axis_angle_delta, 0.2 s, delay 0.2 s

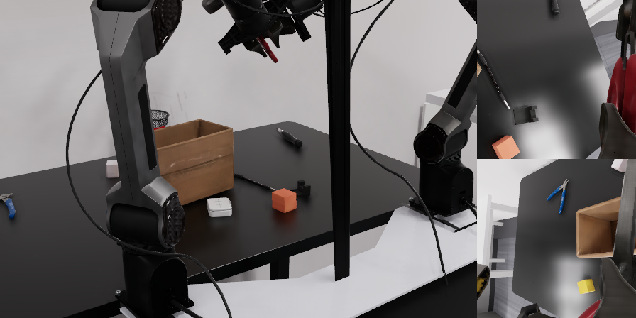R 284 -89 329, 43 72 -54, 10 -63 -77, 15. L 225 -68 313, 37 -66 -65, -33 -75 57, 23. Camera -781 664 531, 79 -52 -33, -55 -83 0

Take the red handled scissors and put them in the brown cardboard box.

right position: 0.0 0.0 -0.1; rotation: -0.52 0.66 0.53 0.2; gripper: 0.0
left position: 0.0 0.0 -0.2; rotation: -0.58 -0.81 0.08 0.4; gripper: 0.0
